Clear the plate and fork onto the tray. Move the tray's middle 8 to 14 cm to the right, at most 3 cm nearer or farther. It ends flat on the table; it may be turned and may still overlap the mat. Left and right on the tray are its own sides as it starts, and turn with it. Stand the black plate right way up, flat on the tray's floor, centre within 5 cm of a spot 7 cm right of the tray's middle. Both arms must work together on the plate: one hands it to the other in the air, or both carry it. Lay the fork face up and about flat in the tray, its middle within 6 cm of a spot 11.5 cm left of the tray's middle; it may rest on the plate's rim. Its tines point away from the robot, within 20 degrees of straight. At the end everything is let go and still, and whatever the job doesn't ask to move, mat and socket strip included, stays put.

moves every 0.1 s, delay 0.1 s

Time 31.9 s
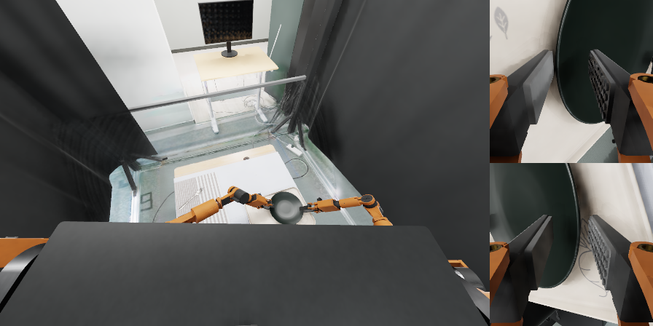C556 R586734325436577509576564490029e630642246 L538732328564577504577436505029e433640273 E500556

R526467496 L460469499500501500531e448515495
R527459496500500500540 L447478502503505505522e443508507
R524453496500500500540 L440488506507510509506
R521455497501500500533 L436493510507511510500
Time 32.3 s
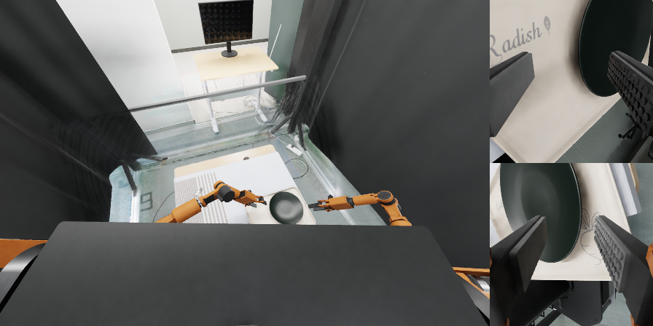C556 R595719323436576509576565489049e638638241 L520722328561579503579439499059e415645271 E500556

R517459497501500499514 L435497510507511510500
R512470497 L434497511507511510500
R509480498 L434497511506511510500e464495505
R504491499 L434497512507510510500e466494502
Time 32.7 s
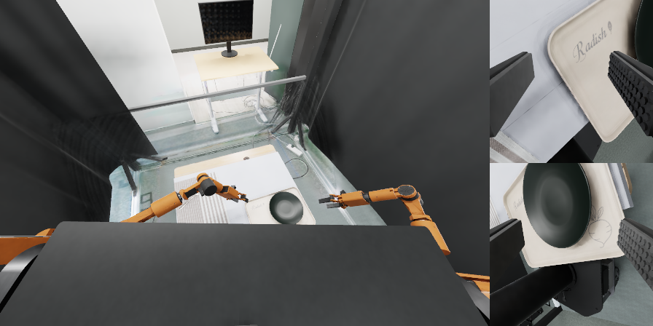C556 R602704322437577510576564490071e645633238 L493720332549587502585452479059e397643276 E500556

R501498500 L435497511507510510500
L433497511507511511500
L435496512507511510500
L435497511506510510500
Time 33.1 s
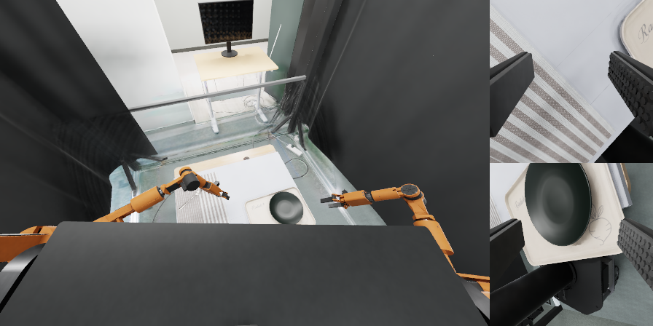C556 R603702322437577511576564490071e646633238 L465718337537593505586468461059e381639278 E500556

L434496511506510510500e466488497
L434496511507511510500e467488494
L434497511507510510500
L437497510506510510500
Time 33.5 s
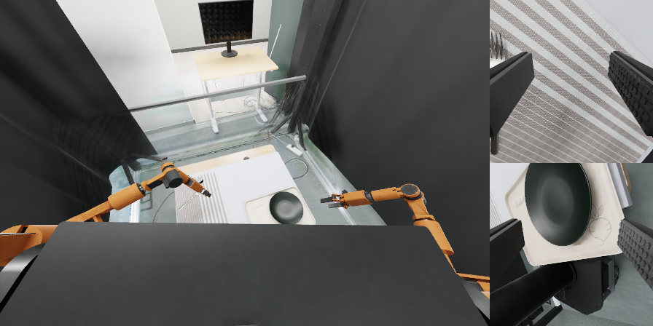C556 R603702322437577511576564490071e646633238 L438716342524597509582485444059e366633278 E500556

L441496510506510509500
L456497507505507506500
L470499504503504504500
L486500502501502502500
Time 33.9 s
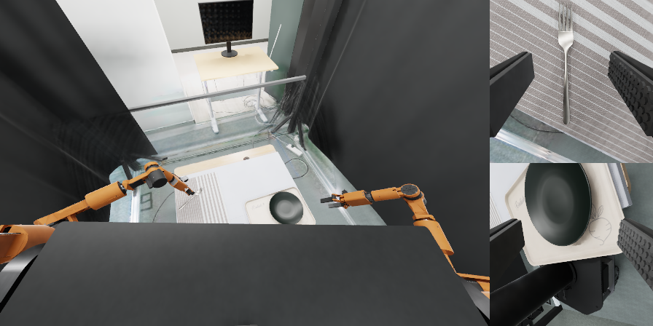C556 R603702322437577511576564490071e646633238 L417715346515598515575499434059e354626276 E500556

L497500501
hold
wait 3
L499510498498500503495
L497521496495500505495
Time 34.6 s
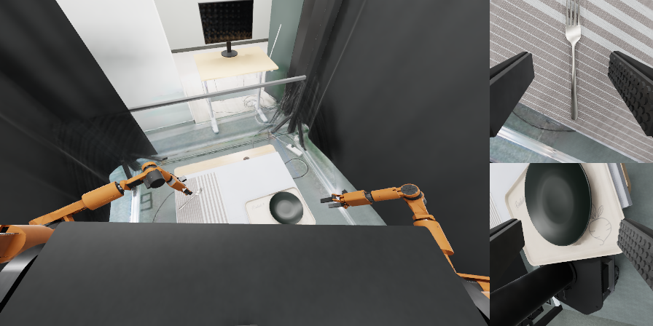C556 R603702322437577511576564490071e646633238 L414716346513598514574500433059e353626277 E500556

L497535493491499508495
L496545491488499510490
L500539494492500507490
L501531498497500503490e526514500
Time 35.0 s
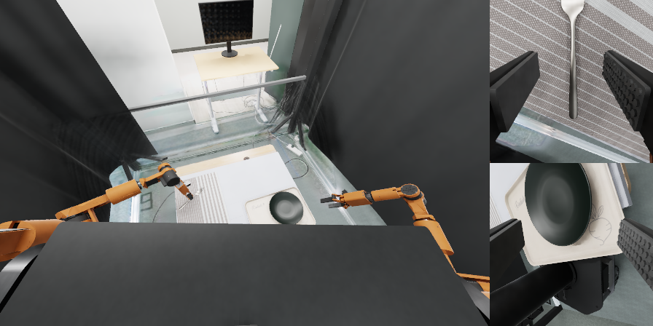C556 R603702322437577511576564490071e646633238 L412731342501600502575500434047e364629282 E500556

L500523499499500501490e518513494
L502516499499499500490
L501507500500500500492
hold
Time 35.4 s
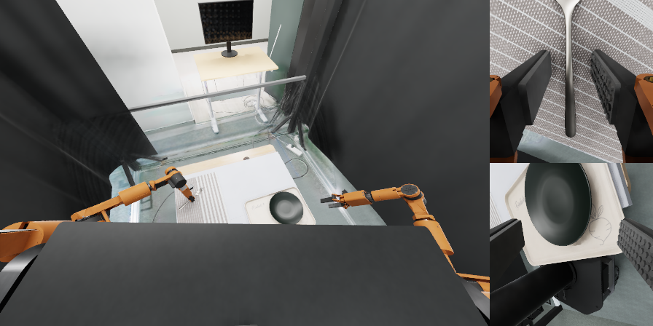C556 R603702322437577511576564490071e646633238 L412739342499600499575500434032e371633282 E500556

hold
hold
hold
L500501500500500500469
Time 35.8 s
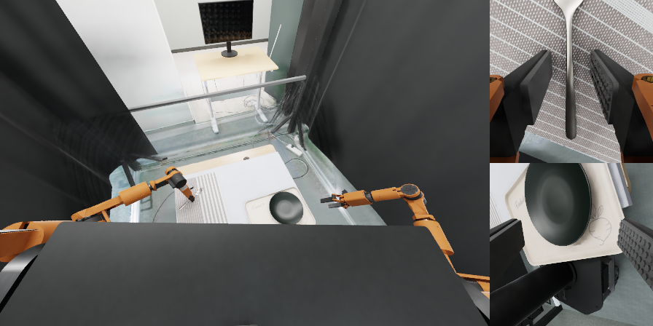C556 R603702322437577511576564490071e646633238 L413739342499600500575500434031e371633282 E500556

L500501500500500500469
L500500500500500500481
L500500500500500500495
L500500500500500500495
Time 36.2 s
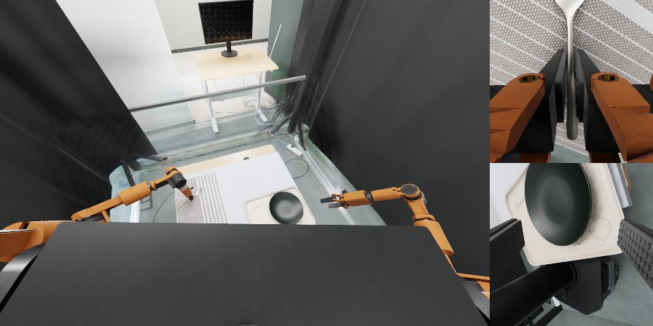C556 R603702322437577511576564490071e646633238 L413739342499600500575500434006e370633282 E500556

L500500500500500500495
L500490500
L500480500
L507470498500499499495
L514463496500498499495
L533475491499493497495
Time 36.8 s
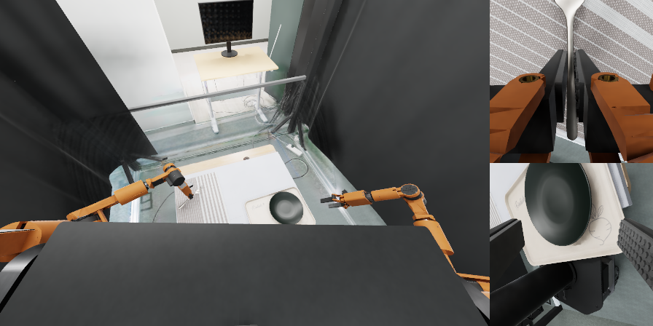C556 R603702322437577511576564490071e646633238 L415730341500600500576500435006e369632282 E500556

L549488487499487496495e528517492
L560496483499486495495e538522488
L562500482499487495495
L563500481498487495495
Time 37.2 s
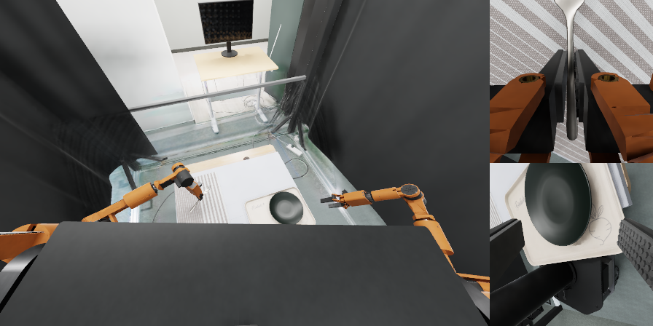C556 R603702322437577511576564490071e646633238 L435724336506600499586495450006e379637279 E500556

L563500482498487495495
L563500482499487494495
L563500482499486494495
L562500481499486495495e548512479
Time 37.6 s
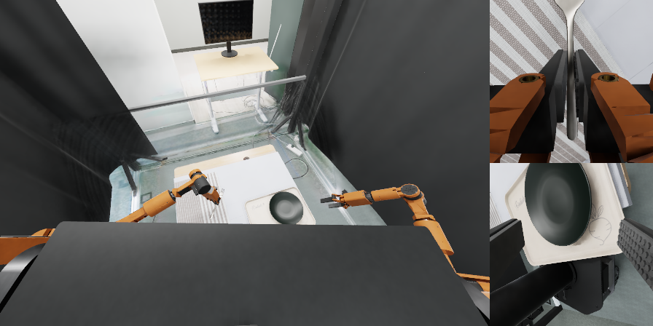C556 R603702322437577511576564490071e646633238 L461724329513599499594487469006e396643274 E500556

L563499482499487495495e549509479
L564500481498487495495
L563500481498486495495
L563499482499486495495
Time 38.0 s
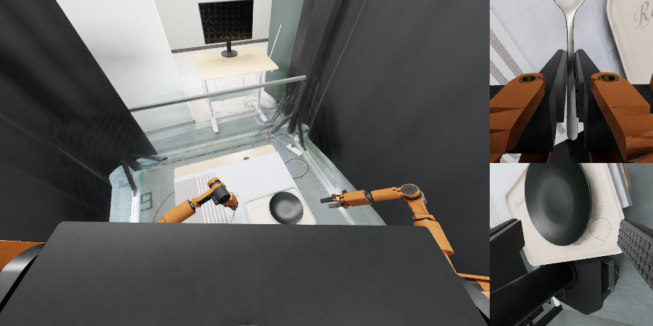C556 R603702322437577511576564490071e646633238 L487725321520598501597480490006e415647266 E500556

L563499482499487494495
L562500482499487494495
L560501482499486495495e534494490
L546511487499490496495e523494498
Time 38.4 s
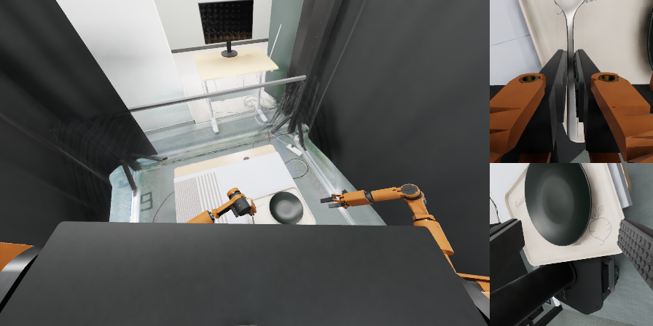C556 R603702322437577511576564490071e646633238 L513725314527596504595472512006e432646259 E500556

L531520492500495498495
L515524496
L506524498
L500519500e496499509
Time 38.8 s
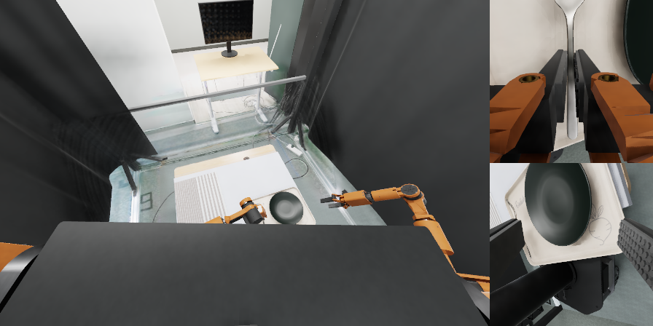C556 R603702322437577511576564490071e646633238 L525733310530595506594470518006e439644259 E500556

L500513500e495500510
L500506501
hold
hold
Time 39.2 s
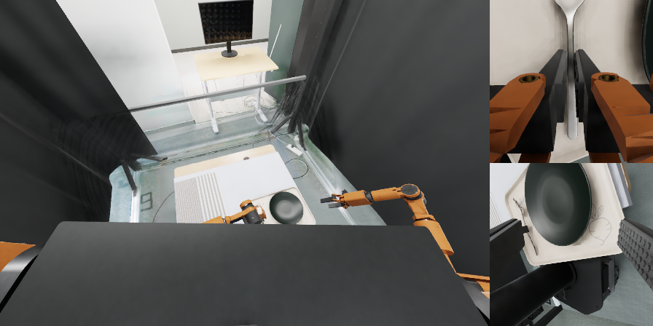C556 R603702322437577511576564490071e646633238 L525737310530595506594470519006e438643261 E500556

hold
L500500500500500500515
L500500500500500499515
L500501500500500500513
hold
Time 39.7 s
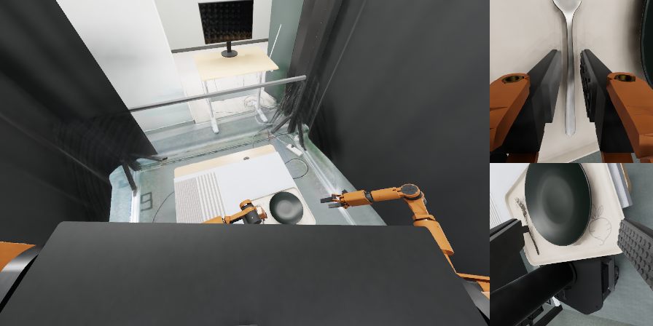C556 R603702322437577511576564490071e646633238 L525737310530595506593470519017e438643261 E500556

hold
hold
hold
L500491500
L500481500
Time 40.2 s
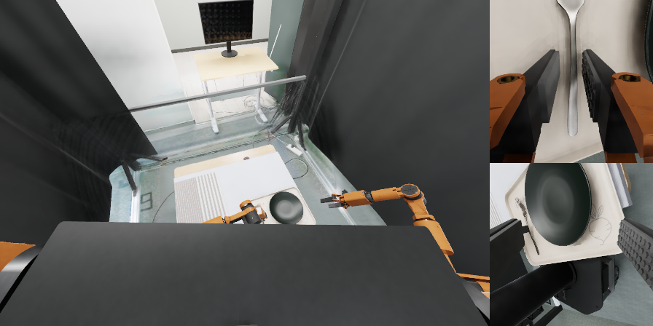C556 R603702322437577511576564490071e646633238 L524737310530595506594470519018e438643261 E500556

L498466502500500500540
L495455505500500500540
L490450512500500500540
L486448518500500500525
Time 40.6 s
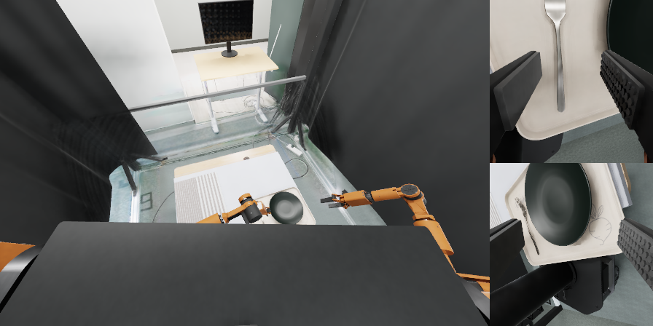C556 R603702322437577511576564490071e646633238 L523721312530595506593469519053e437644261 E500556

L486450519500500500513
L486454518500500500506
L490467513e493496520
L494479509e492496518
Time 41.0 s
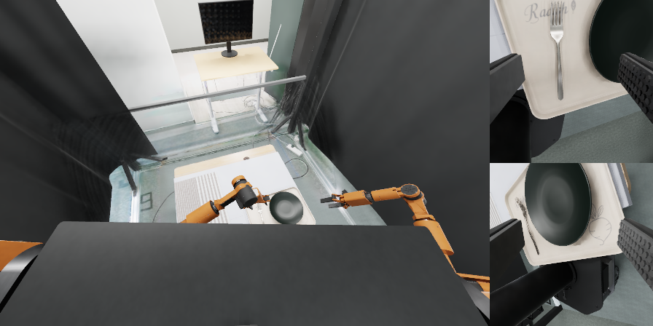C556 R603702322437577511576564490071e646633238 L518701319530595506593469519071e435642267 E500556

L496491504
L499498502
hold
hold
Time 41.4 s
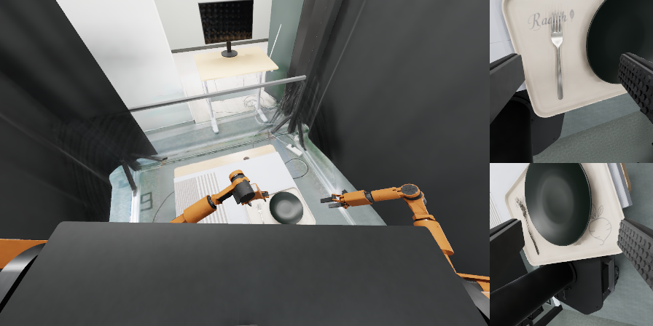C556 R603702322437577511576564490071e646633238 L516697321530595506593469519071e433641271 E500556

hold
hold
hold
hold
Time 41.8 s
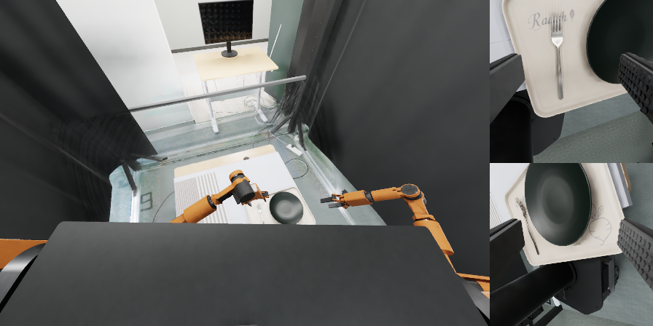C556 R603702322437577511576564490071e646633238 L516697321530595506593469519071e433641271 E500556

hold
hold
hold
hold
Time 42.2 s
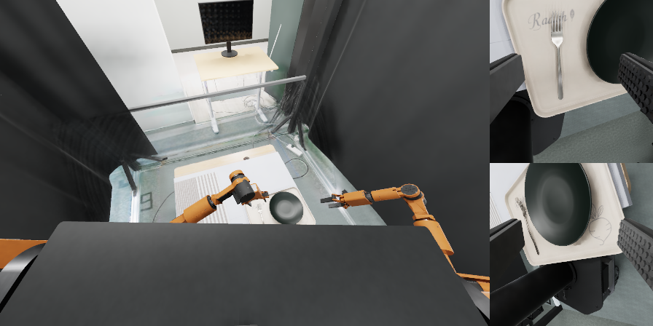C556 R603702322437577511576564490071e646633238 L516697321530595506593469519071e433641271 E500556

hold
hold
hold
hold
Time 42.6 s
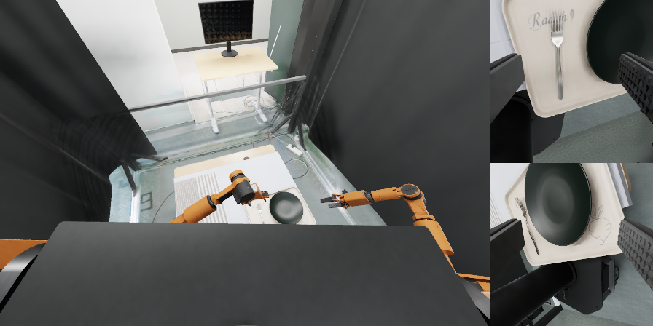C556 R603702322437577511576564490071e646633238 L516697321530595506593469519071e433641271 E500556

done
